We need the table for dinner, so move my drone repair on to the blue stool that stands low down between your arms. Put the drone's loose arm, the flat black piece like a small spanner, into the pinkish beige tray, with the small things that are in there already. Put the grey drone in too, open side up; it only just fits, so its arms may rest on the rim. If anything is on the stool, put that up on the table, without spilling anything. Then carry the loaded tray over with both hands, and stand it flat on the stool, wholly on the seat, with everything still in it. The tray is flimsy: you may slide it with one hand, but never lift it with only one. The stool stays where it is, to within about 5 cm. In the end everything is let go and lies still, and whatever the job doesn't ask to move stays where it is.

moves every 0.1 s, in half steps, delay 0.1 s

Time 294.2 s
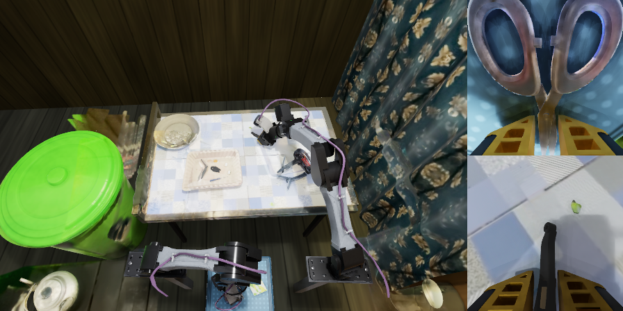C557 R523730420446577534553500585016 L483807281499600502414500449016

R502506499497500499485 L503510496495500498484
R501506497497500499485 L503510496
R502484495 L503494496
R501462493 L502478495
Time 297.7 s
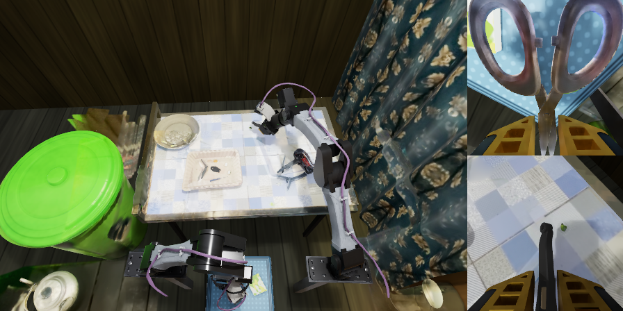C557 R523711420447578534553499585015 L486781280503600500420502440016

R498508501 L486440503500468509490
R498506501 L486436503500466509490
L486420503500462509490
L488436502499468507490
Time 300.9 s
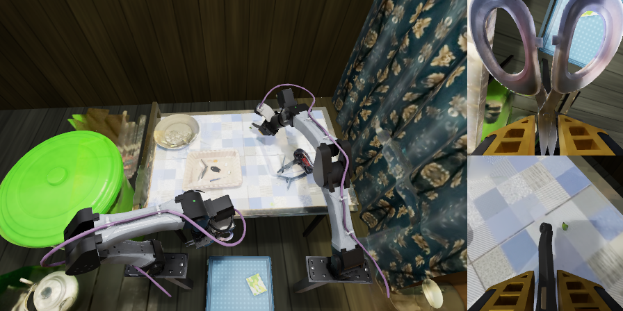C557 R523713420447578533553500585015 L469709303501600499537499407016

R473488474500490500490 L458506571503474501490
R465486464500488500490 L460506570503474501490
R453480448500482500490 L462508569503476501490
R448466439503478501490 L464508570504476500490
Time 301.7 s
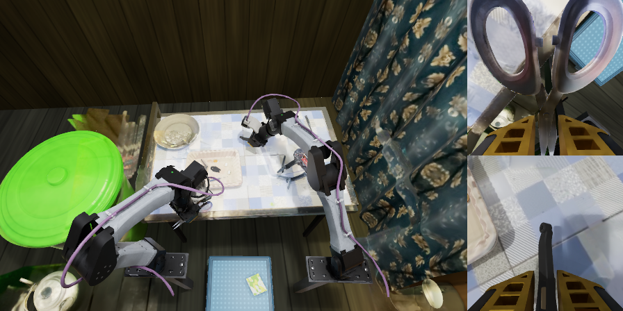C557 R508718407444580520539505592015 L452712324499600497571498429016

R462428452512480505490 L488500576510484497490
R462440452509480504490 L489496582512484496490
R462448443508480503490 L483496588512480498490
R452450435508478503490 L473498600511472499490
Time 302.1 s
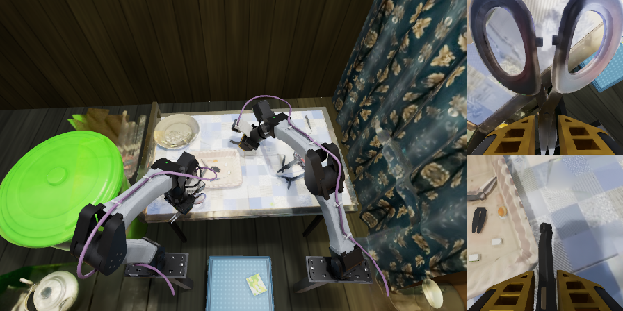C557 R499715399441579515529503596015 L447714331499600495579498439016

R461446446508480503490 L483498583512480498490
R457444448510480506490 L480498583512480498490
R457446448510478506490 L475500587511478499490
R452450437509476504490 L467502601510472502490
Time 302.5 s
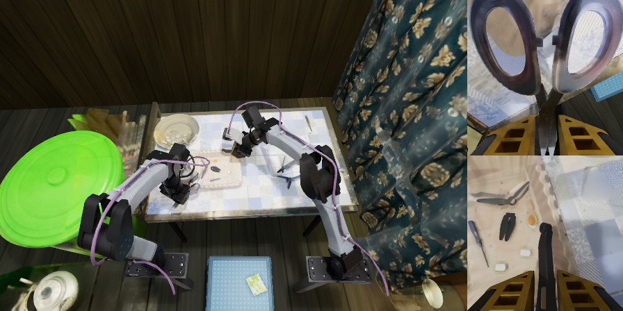C557 R491716391440580509520504598015 L443715338500600496586498449016

R464448453510482506490 L478500584512478501490
R458456445507480505490 L475500583512476501490
R458460445507478505490 L468500586510472502490
R453462443508476507490 L460504600508464503490
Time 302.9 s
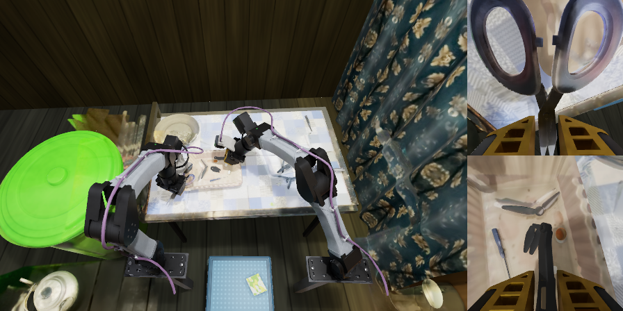C557 R483717382440580502509504600015 L438715348500600497592498460016

R453468443508478507490 L453506605508460503490
R457474448507480505490 L452506606508458503490
R470478459506484503490 L453506601510460502490
R486476478505490504490 L453508596508460503490
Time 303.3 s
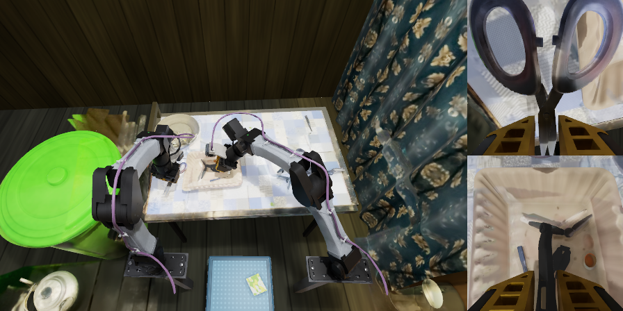C557 R474717374439579497498502600015 L431716360501600497597499477016

R500476491505494504490 L452510595506460503490
R505476497504496503490 L464508575506468503490
R508500498 L477528548504478503490
R508520498 L488544524502488504490
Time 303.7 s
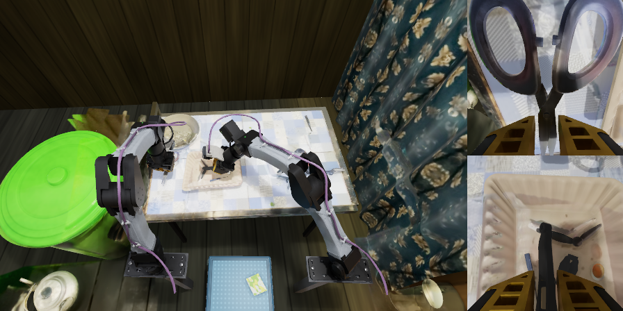C557 R473717372438579496495501600015 L425717371501600500600499492016

R508526498 L491548522502492504490
R508528498 L492556520502492504490
R505526502 L492554520502492504490
R505530502 L491552522504492503490
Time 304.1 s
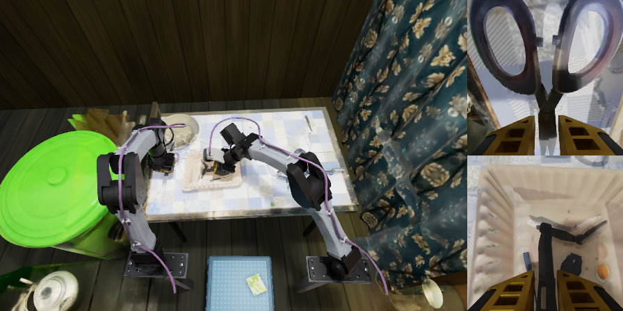C557 R473720372438578496495501600015 L425721371501600499600499494016

R507532501 L491548522504494503490
R508532498 L492542520504494503490
R510534497 L492538520504494503490
R510534497 L491538518502494504490
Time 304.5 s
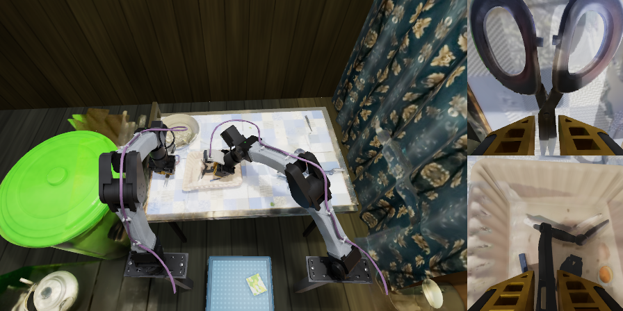C557 R472723372437578497495499600015 L425725372501600500600499494016

R510532497 L491540518502494504490
R510532497 L492540515501494502490
R510526497 L491534514501494502490
R510522497 L492528515501494502490
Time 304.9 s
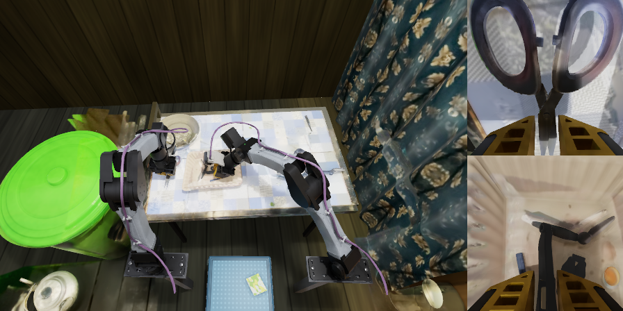C557 R472726372437578498495499600015 L425728372501600500600499494016

R511518494 L492524515502494504490
R511516494 L491524514501494502490
R512516494 L491524514499494503490
R512514494 L493524513499494503490
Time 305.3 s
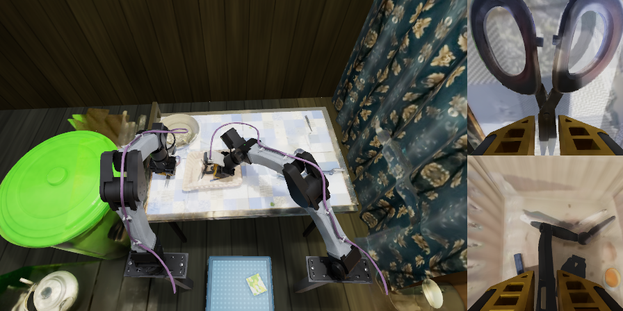C557 R472726372437577498495499600015 L425728372501600500600499494016

R511512494 L492520511499494503490
R507508496 L493508513504494503490
R504504498 L492498511504496503490
L495496507
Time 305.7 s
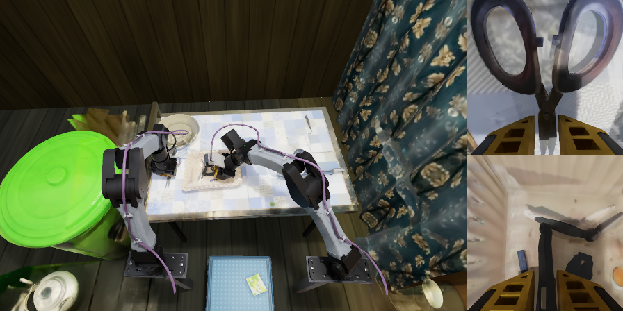C557 R473728371437578496494500600015 L425732373501600499600499497016

L496496505
L497496504
L498496505
L498496505
L498496505
L497498504
